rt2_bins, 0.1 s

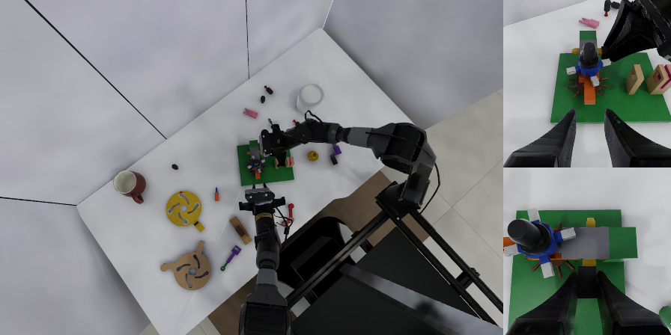R 400 -58 70, 27 43 -86, 85 -53 0, 18. L 313 46 98, 66 -42 -62, -54 -84 1, 28. Camera 240 140 1022, 15 -12 -98, -63 -78 0

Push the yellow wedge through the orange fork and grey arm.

0 128 129 129 128 128 128 174 128 128 128 128 128 128 184
